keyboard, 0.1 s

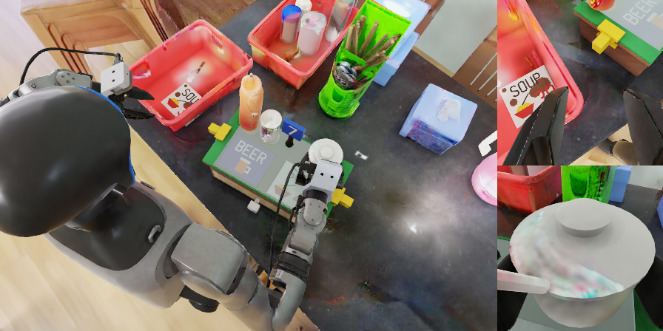R 170 689 272, 27 23 93, 96 1 -28, 65. L -221 609 364, 78 62 12, 16 -2 -99, 40. Camera 809, -1 94 35, 100 1 0

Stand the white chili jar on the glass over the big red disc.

R> r1 z17 L> x1
